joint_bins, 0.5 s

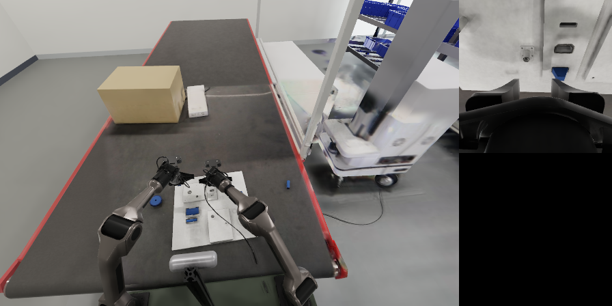R joints 33 142 -123 -20 54 39, 518 -32 54, 44 -2 -90, -4 100 -5, 40. L joints -23 119 -99 15 54 -32, 478 151 132, 45 6 -89, -6 100 3, 20. Camera -122 -68 925, 69 -4 -72, -8 -100 -2

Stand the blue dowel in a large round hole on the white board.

110 97 189 111 97 142 119 115 143 111 133 133 113 0
